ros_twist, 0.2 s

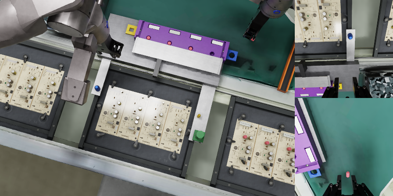R 544 -93 50, 1 3 -100, 96 -27 0, 20. L 378 226 102, 8 -1 -100, 0 100 -1, 28. Camera 141 45 854, 20 8 -98, 27 -96 -2

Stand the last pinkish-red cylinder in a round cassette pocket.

right_twist: {linear: {x: 0.010, y: -0.015, z: -0.029}, angular: {x: -0.02, y: 0.00, z: 0.00}}
right_gripper: {position: 0.020}
left_twist: {linear: {x: 0.000, y: 0.000, z: 0.000}, angular: {x: 0.00, y: 0.00, z: 0.00}}
left_gripper: {position: 0.029}
